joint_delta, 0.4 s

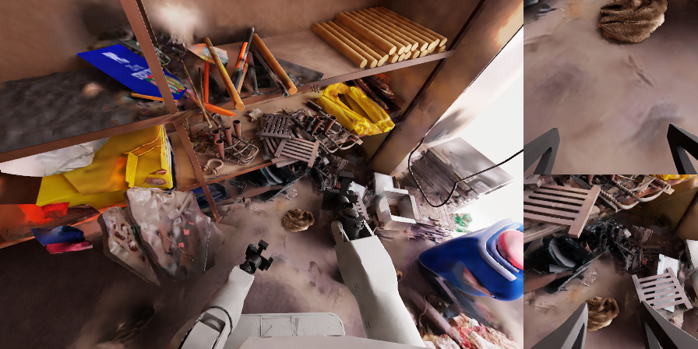R joints 13 -7 9 113 -19 -40 -27, 541 -205 564, 83 -14 -54, -17 -99 1, 43. L joints 8 1 -24 -26 -4 -17 10, 455 41 121, 63 -44 -64, -57 -82 1, 89. Torso joints -555. Base. Camera 159 63 1212, 57 -1 -82, -2 -100 1

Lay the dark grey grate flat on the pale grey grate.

L500500500500500500500499 B519498517
